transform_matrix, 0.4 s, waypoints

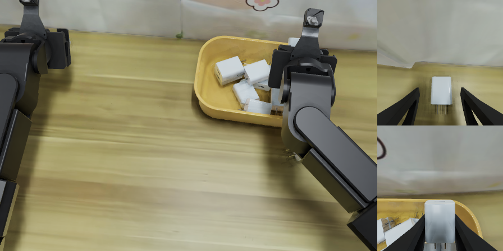R 583 -177 95, 80 -6 -59, -6 -100 2, 36. L 597 291 58, 72 5 -69, 6 -100 0, 57. Camera 124 -21 763, 41 4 -91, 9 -100 0
right matrix: 0.592 -0.058 0.804 0.583 -0.015 -0.998 -0.061 -0.177 0.806 0.024 -0.592 0.095; gripper: 0.036
left matrix: 0.687 0.064 0.723 0.597 0.041 -0.998 0.049 0.291 0.725 -0.004 -0.689 0.058; gripper: 0.057

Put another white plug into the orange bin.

right matrix: 0.589 -0.056 0.806 0.583 -0.024 -0.998 -0.053 -0.172 0.808 0.012 -0.590 0.097; gripper: 0.021
left matrix: 0.691 0.070 0.720 0.597 0.047 -0.998 0.051 0.292 0.722 -0.001 -0.692 0.056
